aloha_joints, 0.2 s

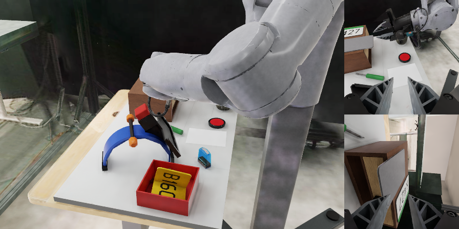R joints -53 -38 -31 -98 40 37 -88, 328 -279 164, 94 -22 -28, 27 -5 96, 24. L joints 50 -36 -14 -102 -28 2 -45, 278 3 246, -12 -81 -57, -98 19 -5, 20. Camera 131 865 680, 20 -85 -49, -97 -23 0
[0.875, -0.628, -0.246, -1.783, -0.486, 0.031, -0.782, 0.25, -0.924, -0.657, -0.537, -1.706, 0.705, 0.646, -1.530, 0.31]

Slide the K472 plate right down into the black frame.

[0.875, -0.628, -0.246, -1.783, -0.486, 0.031, -0.782, 0.26, -1.287, -0.812, -0.210, -1.371, 0.463, 0.801, -1.562, 0.31]
